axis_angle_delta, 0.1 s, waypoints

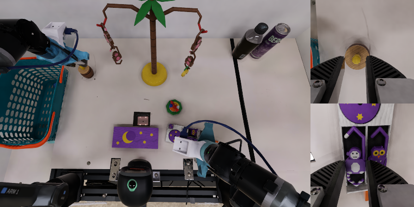R 143 -183 29, 15 -5 -99, 97 -17 16, 31. L 443 284 94, 29 0 -96, -1 -100 0, 29. Camera 140 -27 583, 28 1 -96, 1 -100 -1

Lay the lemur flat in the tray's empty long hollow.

right position: -0.3 -0.3 -0.4; rotation: -0.52 0.42 -0.74 0.9; gripper: 2.5
left position: 0.0 0.0 -0.1; rotation: -0.12 0.97 0.20 0.7; gripper: 3.0
